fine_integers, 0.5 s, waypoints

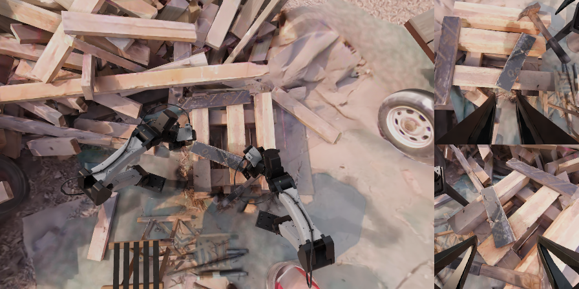R 236 -96 150, 25 66 -71, 92 -39 -4, 98. L 229 178 177, 22 -53 -82, -90 -43 4, 33. Camera 50 -18 1168, 20 6 -98, 31 -95 0
23566,-9619,15026,-21357,-13853,-8525,9820,22916,17755,17694,22940,-14319,6858,3268

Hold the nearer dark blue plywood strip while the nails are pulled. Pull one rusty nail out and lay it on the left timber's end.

22594,-4575,7924,-17675,-16632,-8014,9820,21850,12014,11684,18476,-18021,6271,3204
